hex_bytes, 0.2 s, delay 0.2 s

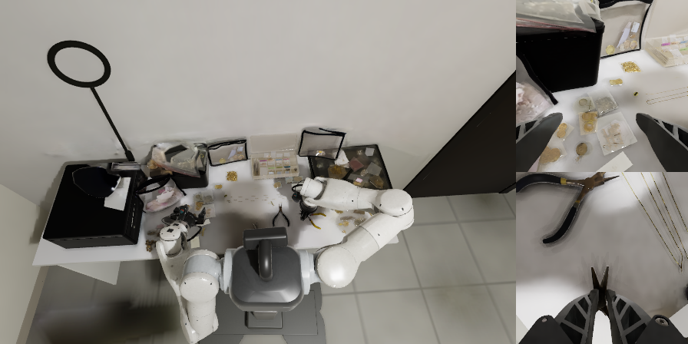R 210 1269 507, -3 100 -1, 45 2 89, 10. L -314 1196 509, 17 58 80, 98 -1 -20, 82. Camera 1326, -2 86 51, 100 2 0

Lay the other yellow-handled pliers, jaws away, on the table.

81F78483580080DB07FFF800800800800800800000
